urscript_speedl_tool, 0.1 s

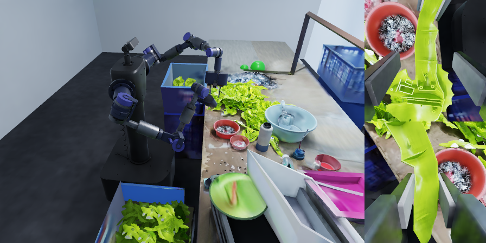R 210 899 1499, 43 76 49, 76 -1 -65, 22. L 237 837 1566, -5 99 -16, -97 0 25, 56. Camera 1135, 0 56 83, 100 0 0

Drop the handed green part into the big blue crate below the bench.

speedl(in_tool([0.000, 0.000, 0.000, 0.00, 0.00, 0.00]), a=5) # right
rq_move(255) # right
speedl(in_tool([-0.001, 0.001, 0.024, 0.00, 0.00, 0.00]), a=5) # left
rq_move(98) # left
